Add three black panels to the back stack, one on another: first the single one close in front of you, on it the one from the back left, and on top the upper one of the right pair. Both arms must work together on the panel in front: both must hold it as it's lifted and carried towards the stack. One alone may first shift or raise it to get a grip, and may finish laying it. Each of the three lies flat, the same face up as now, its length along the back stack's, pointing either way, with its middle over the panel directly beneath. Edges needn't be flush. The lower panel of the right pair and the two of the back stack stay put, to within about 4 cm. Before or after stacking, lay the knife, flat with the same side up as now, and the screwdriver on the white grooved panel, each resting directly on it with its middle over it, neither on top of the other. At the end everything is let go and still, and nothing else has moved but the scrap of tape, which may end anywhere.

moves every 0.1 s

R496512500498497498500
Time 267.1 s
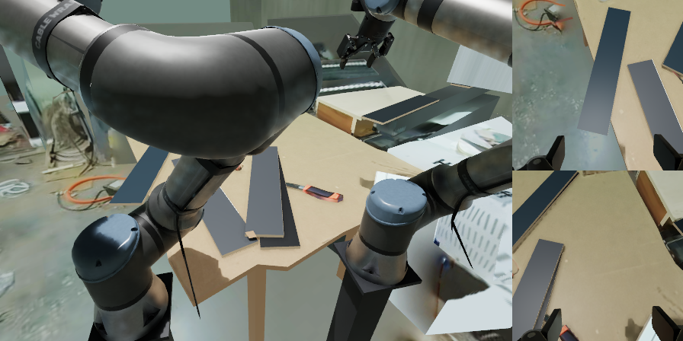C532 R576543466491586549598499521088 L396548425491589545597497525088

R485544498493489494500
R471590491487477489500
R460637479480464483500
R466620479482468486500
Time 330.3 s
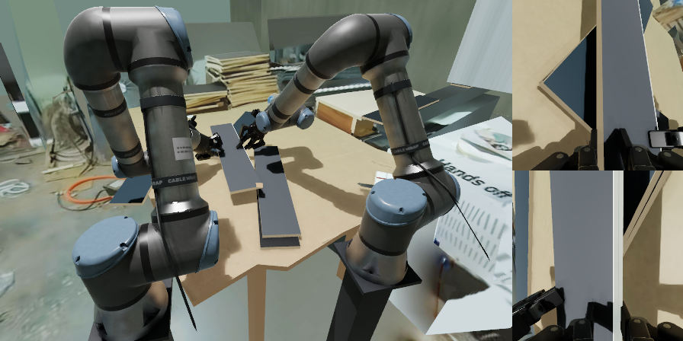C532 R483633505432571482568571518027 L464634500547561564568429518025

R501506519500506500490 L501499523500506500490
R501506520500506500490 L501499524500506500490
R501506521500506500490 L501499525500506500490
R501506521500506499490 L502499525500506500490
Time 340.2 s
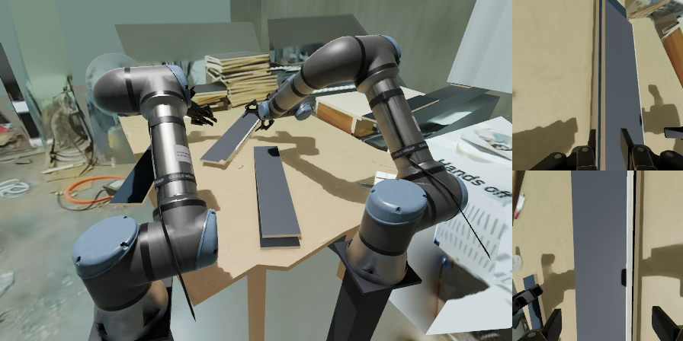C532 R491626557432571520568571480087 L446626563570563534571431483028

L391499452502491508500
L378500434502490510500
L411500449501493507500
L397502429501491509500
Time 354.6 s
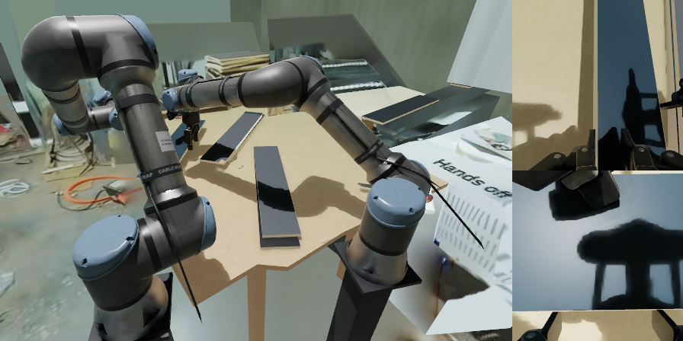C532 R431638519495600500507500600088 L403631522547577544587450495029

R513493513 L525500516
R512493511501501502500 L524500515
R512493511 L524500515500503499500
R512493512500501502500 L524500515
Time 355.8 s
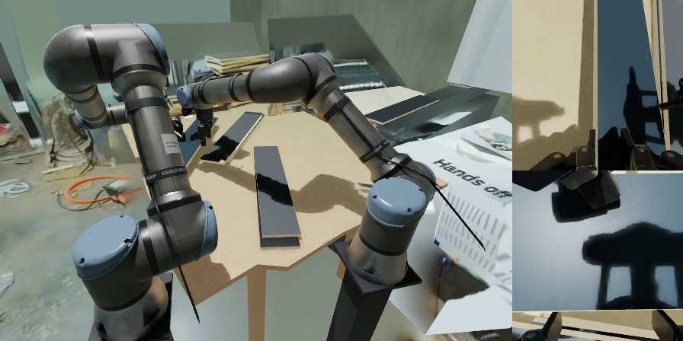C532 R444638529495600500512501599088 L416631533548577542587451491029

R512494512 L525501515
R513493512501502502500 L525500515500503499500
R513493512 L526500516
R513493513 L526500516500503499500
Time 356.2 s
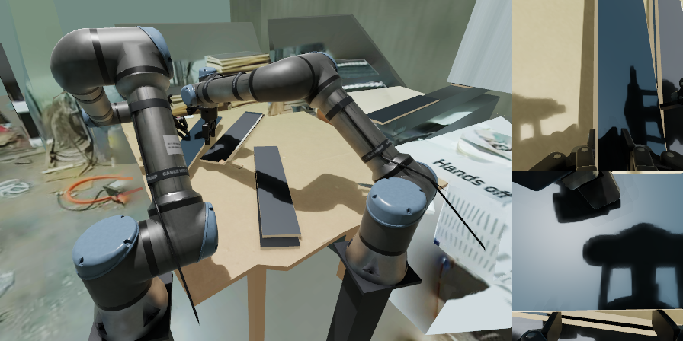C532 R448638532495600500513500599088 L420631536549577541586451489029

R513493513501502501500 L526500516
R512493512 L525500515
R512494512 L525500515500503499500
R512494512 L525500514
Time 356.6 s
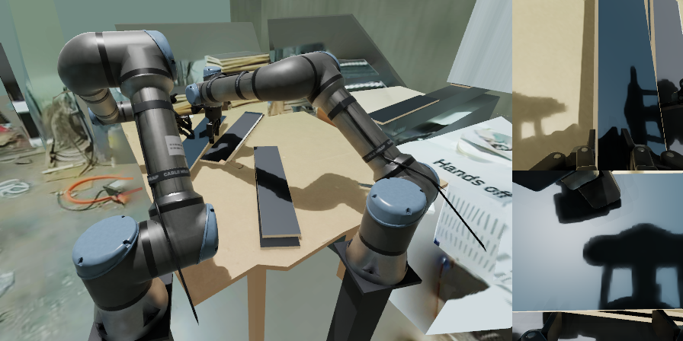C532 R452638535495600501515500599088 L425631540549577541586451488029

R513494512500501502500 L526500515500503499500
R513494513 L526500515500503499500
R513494513500502502500 L526500515
R513494513 L526500515
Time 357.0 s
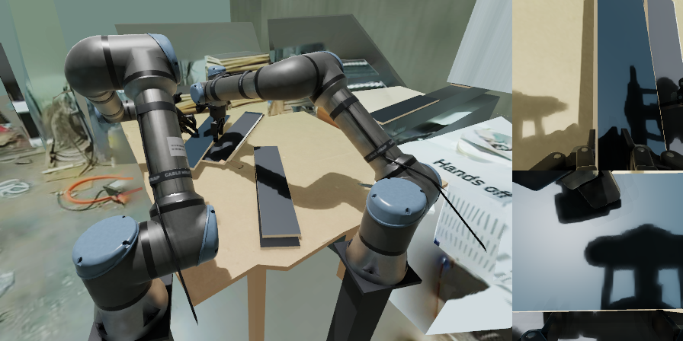C532 R456638538495600500516500599088 L429631543550577540586451487029

R513494513 L526500516500503499500
R512494512 L525501514
R512494512501501502500 L525501514499503499500
R512495512501501501500 L525501514
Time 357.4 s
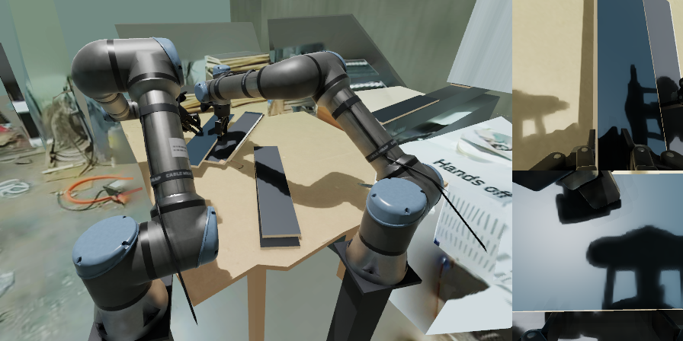C532 R461638542495600501517500598088 L434631547551577539586451485029

R512495512501502501500 L526501515
R513495513 L526501515500503499500
R513495513 L527500515
R513495513500501502500 L527500515500503499500
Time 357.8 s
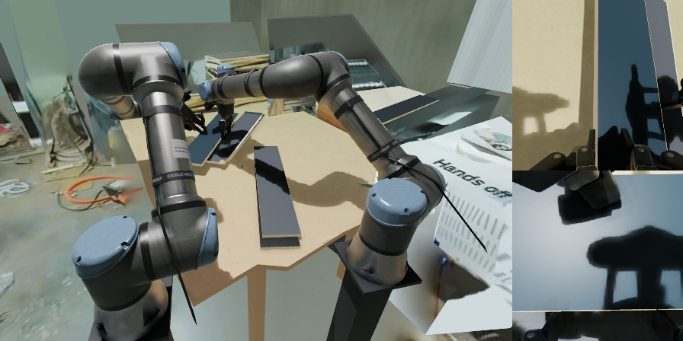C532 R465637545495600501519500598088 L438631551551577538586451484029

R513495513500501502500 L527500515
R512496512 L526501514
R512497512500502502500 L525501514499503499500
R512497512 L526501514
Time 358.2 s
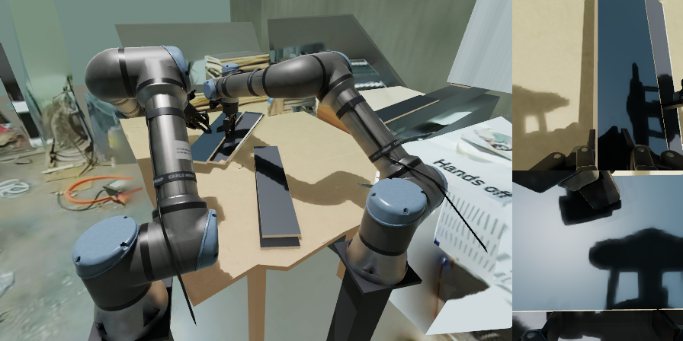C532 R470637548495600501520500598088 L442631555552577538585451483029

R512497512 L526501514500503499500
R513497513500502501500 L527501514
R513497513 L527500515
R513497513 L527500515500503499500
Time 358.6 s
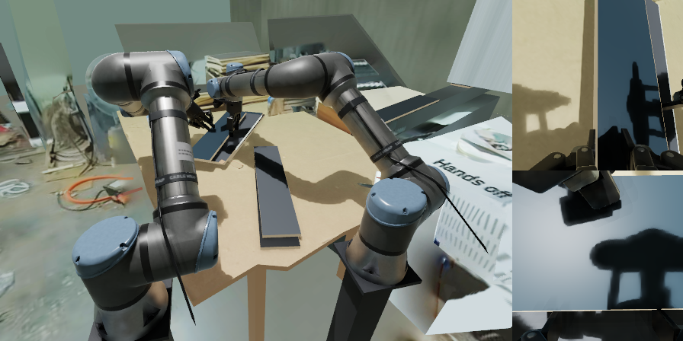C532 R474637551495600501522500598088 L446631558552577537585451482029

R513497513501501501500 L527500515499503499500
R512497512 L526500513499503499500
R512498512501501501500 L526500513499503499500
R512498513 L526500514
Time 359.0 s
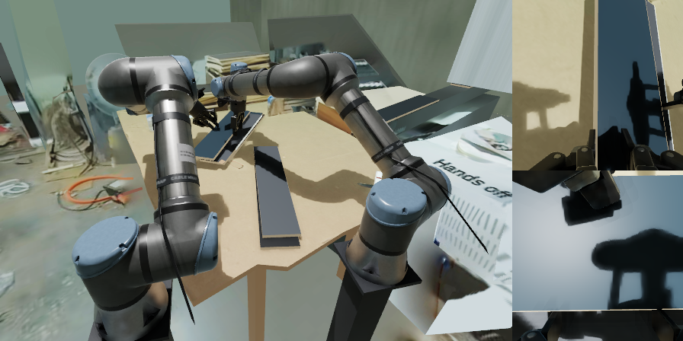C532 R478637554495600501523500597088 L451631561553577536585450481029

R512498513500502501500 L527500514500503499500
R512498513 L527500515
R513498513 L528500515500503499500
R513497513500502501500 L528500514
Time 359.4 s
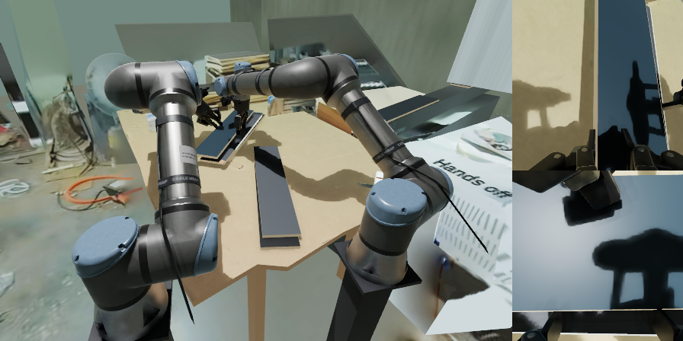C532 R483637558495600501525500597088 L456631565554577535584450479029

R513497513 L528500514500503499500
R512497512 L527500513
R512497513501501502500 L527500513
R512497513 L527500513500503499500
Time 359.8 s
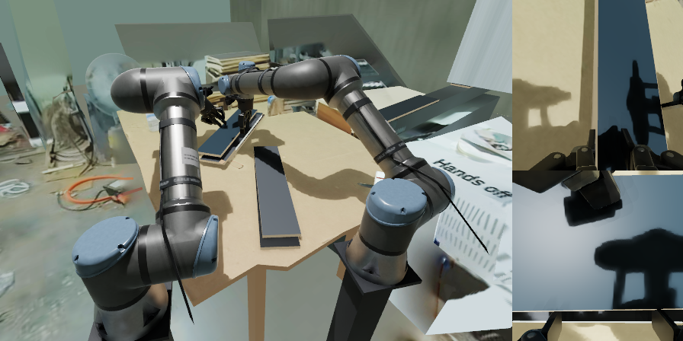C532 R487637561495600501526500596088 L460631569554577535584450478029

R512498513501501502500 L527501514500503500500
R512498514 L527501514500503500500
R510497512500502501500 L526501513
R506502509 L521505509
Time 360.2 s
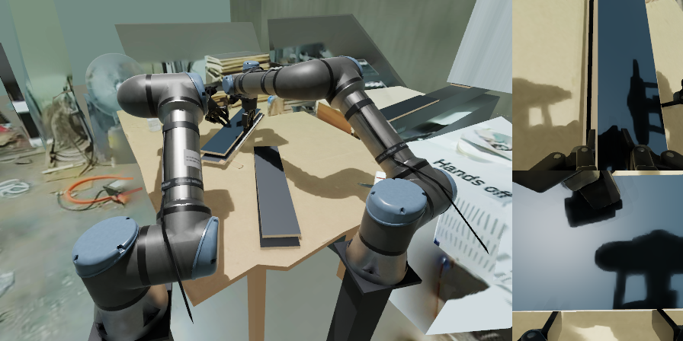C532 R491637564495600502528500596088 L465631573554577534584451477029

R502507505 L517510505
R498508503 L514512502
R496508501 L511511500
R495506501 L510509499
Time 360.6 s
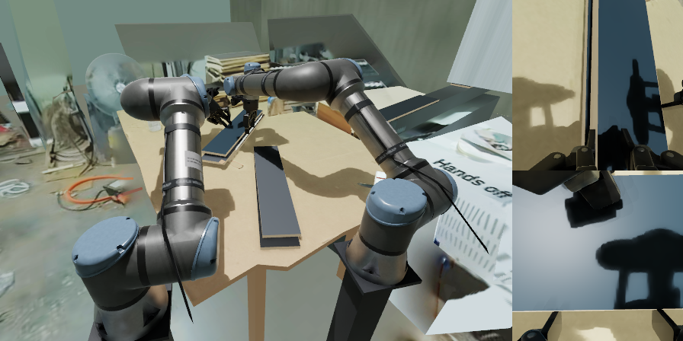C532 R493639565495600501529500596088 L466633574554577534584451477029

R495504501 L509507499
R500503500 L504505500
R504501499 L499503500
R507500499 L495501501
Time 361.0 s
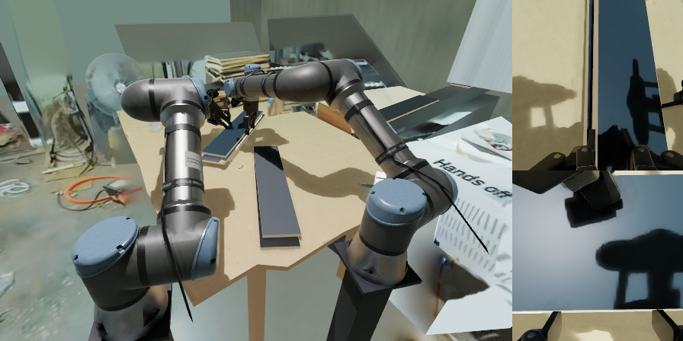C532 R493641565495600501529500596088 L466634574554577533584451476029

R510477498 L492478503
R513455498 L487458504
R512456498 L488460504
R509465499 L491465503
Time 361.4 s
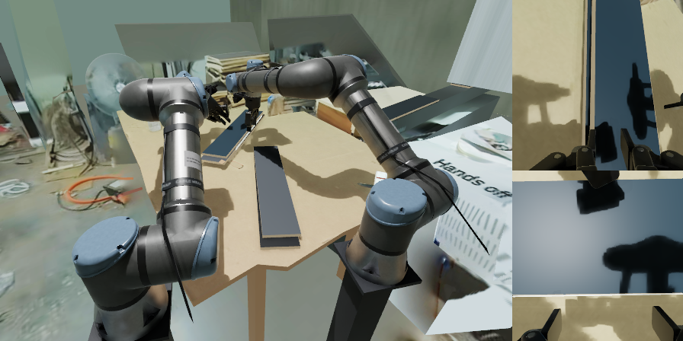C532 R495636565494600501528501596088 L465630574555577533583450476029

R505476500 L495476502
R503486500 L497486501
R501491500 L498491501
R501493500 L498493501
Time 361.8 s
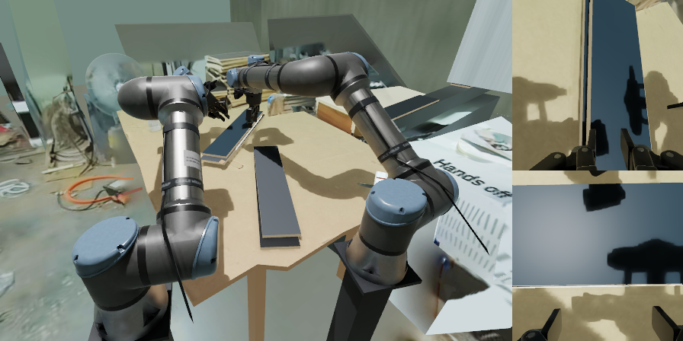C532 R496631564494600501528501596088 L464625575555577533583450476029

R500495500 L499495501
R500497501 L499497500
hold
hold
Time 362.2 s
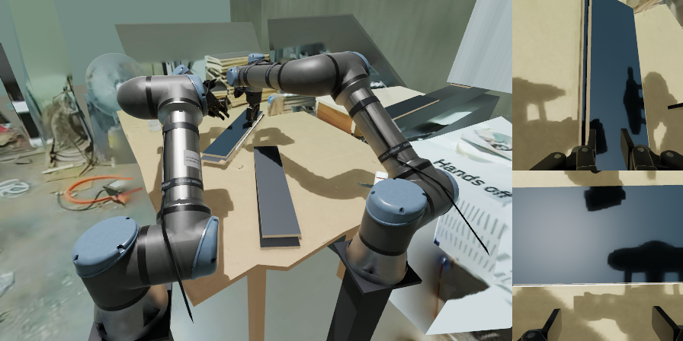C532 R496629565494600502528500596088 L463623575555577533583450476029

hold
L500502500
L500502500
R500502499
R500502499
R500502499
R500502499
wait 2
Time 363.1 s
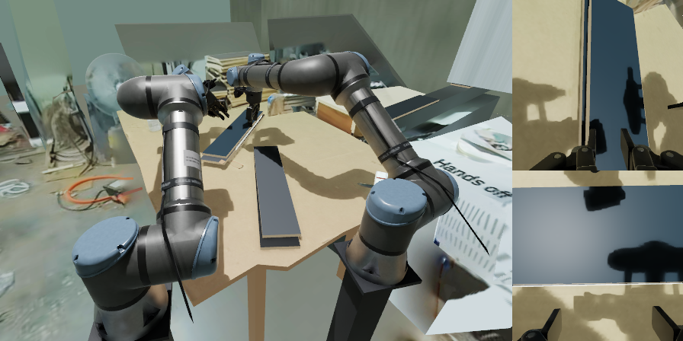C532 R496630565494600502528500596088 L463624575555577533583450476029

hold
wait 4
R500499499
R500497494500499500500
R500495487500498500500
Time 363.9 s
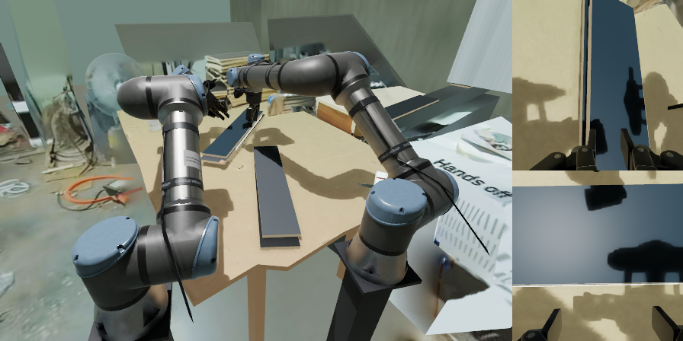C532 R496630564494600501528500596088 L463624575555577533583450476029

R499490477501497501500
R500486467501496501500
R501484455501495501500
R503483444500494501500
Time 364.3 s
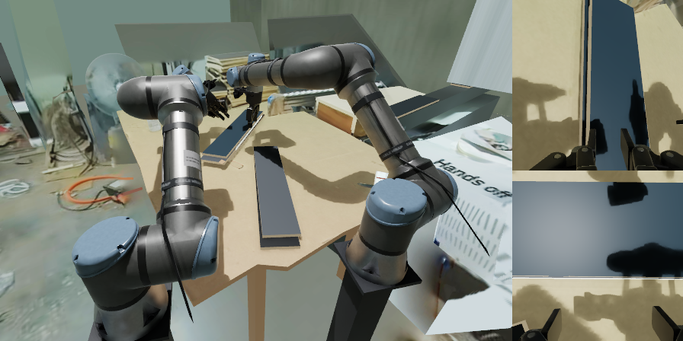C532 R496628557494600501525500597088 L463624575555577533583450476029

R507482433500493500500
R511483423500492500500
R516485413500491500500
R522488405500491500500
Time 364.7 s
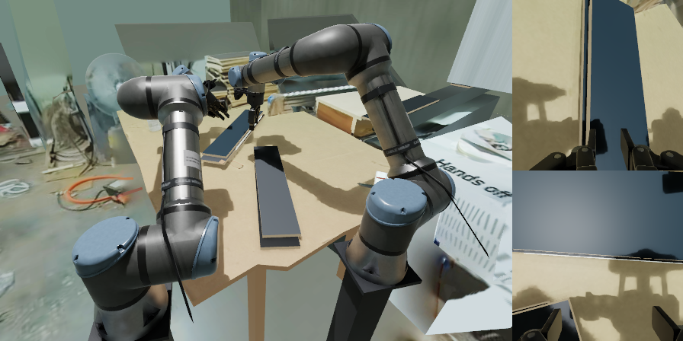C532 R498625542494600501520500598088 L463624575555577533583450476029

R528492398501490500500
R534496393501490500500
R540501389501490500500
R545506387500490500500
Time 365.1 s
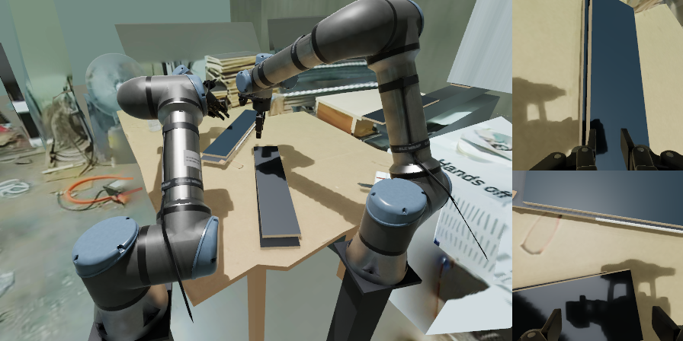C532 R506623514494600501511500599088 L463624575555577533583450476029

R550511388500491500500
R553515390500491501500
R554519395500491501500
R554521402500492501500
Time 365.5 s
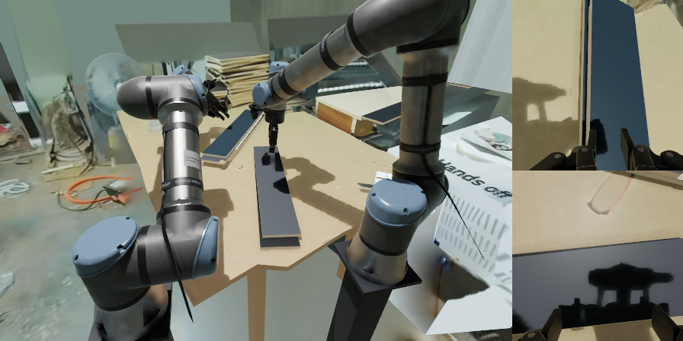C532 R518626487494600500504500600088 L463624575555577533583450476029

R552522410500493500500
R548522421500493500500
R542520432500494500500
R535517446500495500500
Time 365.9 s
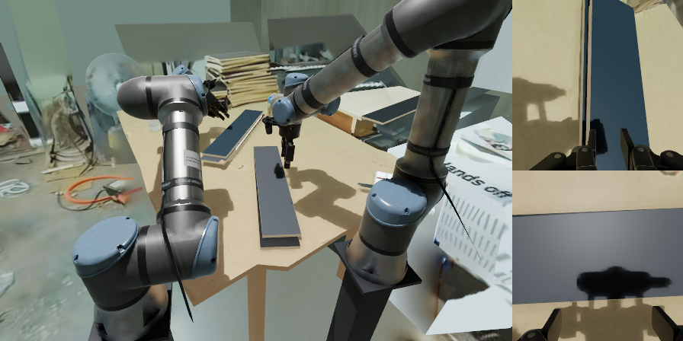C532 R530632467494600499498500600088 L463624575555577533583450476029

R525513461500497500500
R516508476
R509504486
R505502493
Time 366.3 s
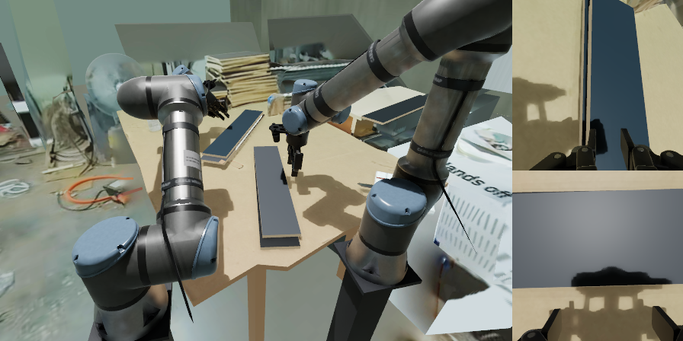C532 R534634460494600499496501600088 L463624575555577533583450476029

R502500497
hold
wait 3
L501500499
L504500497
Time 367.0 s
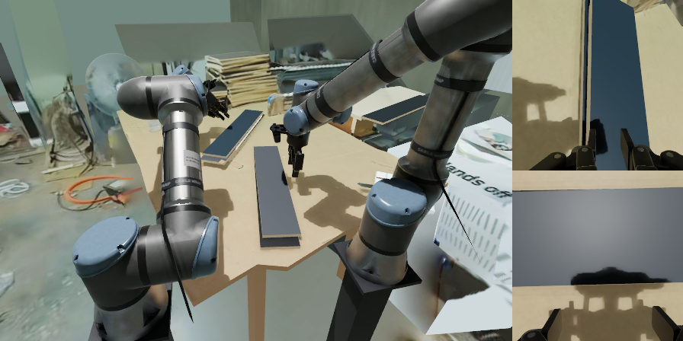C532 R535634459494600499496500600088 L463624575555577533583450476029

L508500492
L514499487499498500500
L520500480
L525500473499496501500
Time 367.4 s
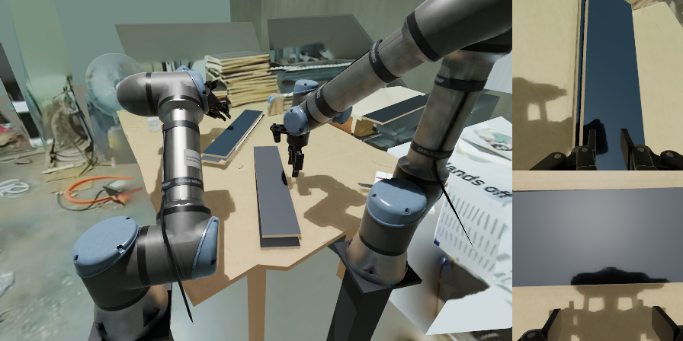C532 R535634459494600499496500600088 L466624572555577533584450477029

L530500465499496501500
L535500456499495502500
L538501447499494502500
L541501438499493502500
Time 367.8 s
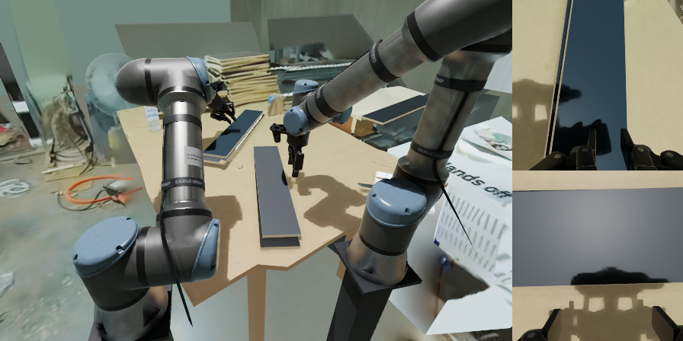C532 R535634459494600499496500600088 L473624564553578534585451480029

L542502428499493501500
L543502419500492501500
L543503410500492501500
L542503402500492501500
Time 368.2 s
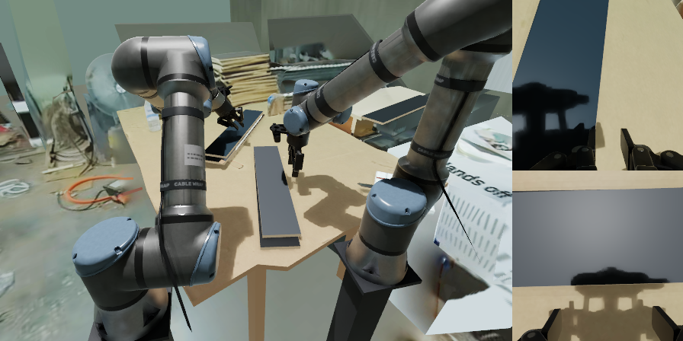C532 R535634459493600499496500600088 L484625544549578538587452486029

L540504394500492500500
L538504388500491500500
L534505384500491500500
L531505382501491500500
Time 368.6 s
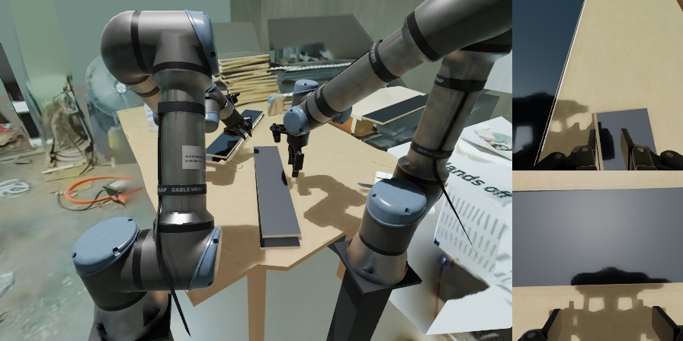C532 R535634459494600499496500600088 L492626521547579541587452492029

L526505381501492499500
L522505383501492499500
L518505386501492499500
L515504392501493499500
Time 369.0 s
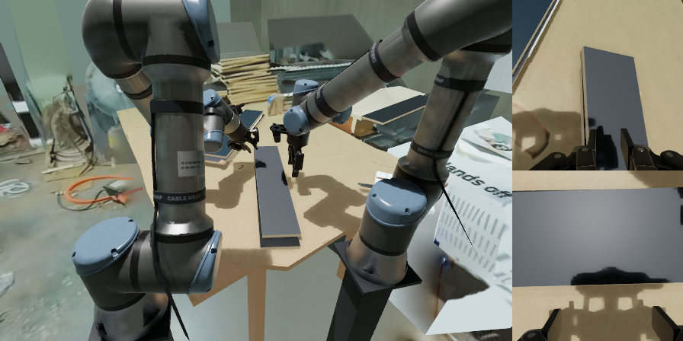C532 R535634459494600499496500600088 L499627489544578545588452498029

L511504401501493499500
L508504411501494498500
L506503424501495498500
L504503439501496499500
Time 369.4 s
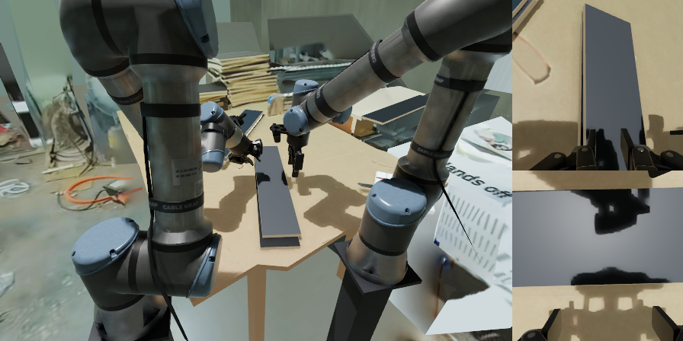C532 R535634459494600499496500600088 L501628467542577548587451502029

L502502456
L501501472
L501501484
L500501492
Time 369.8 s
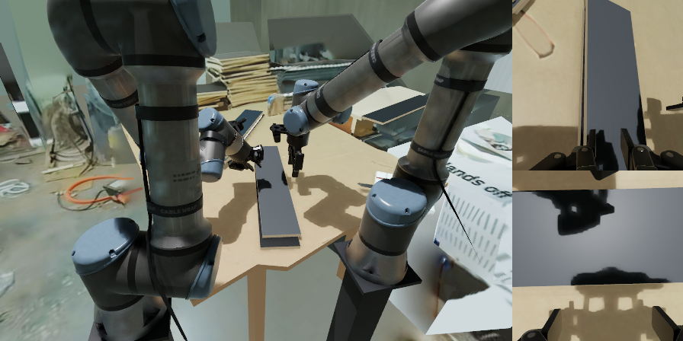C532 R535634459494600499496500600088 L502628459542577549587450504029

L500501496
L500500499
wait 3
R500506500 L500506500
R500511500 L500511500
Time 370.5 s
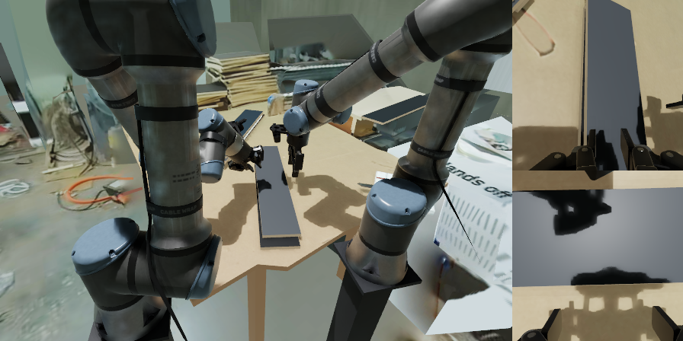C532 R535634459494600499496500600088 L502628458542577549587450504029

R499515500 L500515500
R499517500 L500518500
R499517500 L500518500
R499517500 L500518500
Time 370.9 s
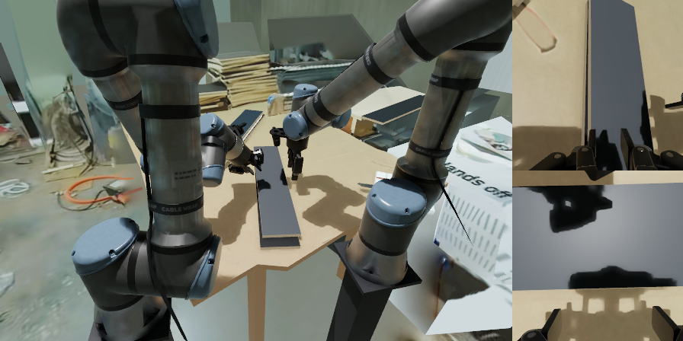C532 R535638460493600499496500600088 L502632458542576549587450504029

R499514500 L500515500
R499513500 L500514500
R499512500 L500513500
R499511500 L501512499
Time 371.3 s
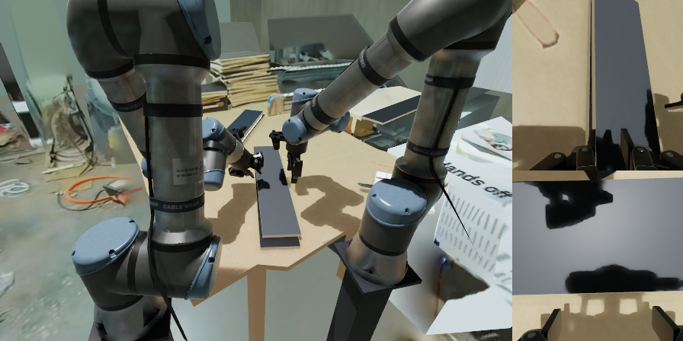C532 R535641460493600499496500600088 L502635458542576549587450504029

R499510500 L501511499
R499510500 L501511499
R499509500 L501510500
R499508499 L500509500
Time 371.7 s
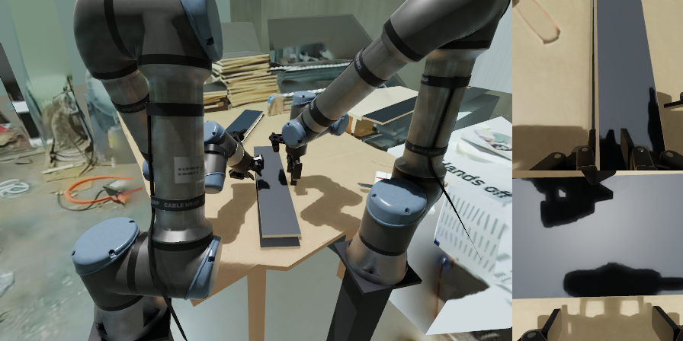C532 R534644460493600499496500600088 L502637458542576549587450504029

R499507499 L500508500
R499507499 L500508500
R499506500 L500507499
R500505500 L501506499
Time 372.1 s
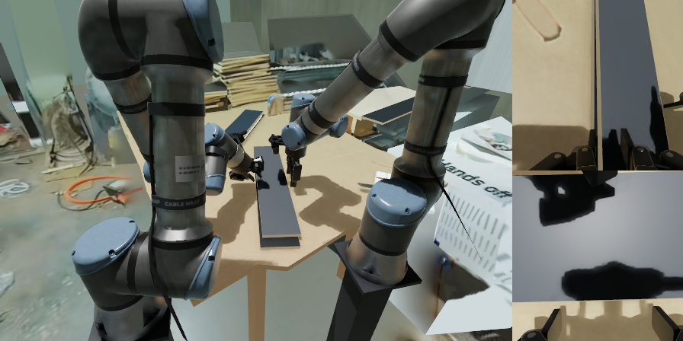C532 R534645460493600499496500600088 L502638458542576549587450504029

R499504500 L502505499
R498503500 L502504500
R497502499 L503503500
R496502499 L503502500
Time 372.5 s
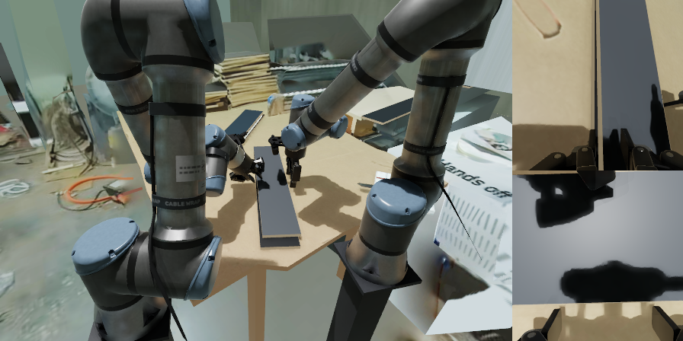C532 R534646460494600499496500600088 L503639458542577549587450504029

R496501499 L504502501
R496501500 L504501501
R496501500 L504501501
R496500500 L503501501
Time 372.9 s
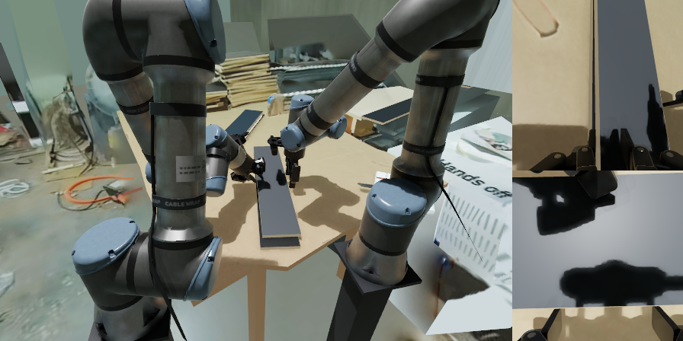C532 R533646459494600499496501600088 L503640458542577549587450504029

R496500501 L503501500
R496499501 L503501500
R497499501 L502501500
R497499501
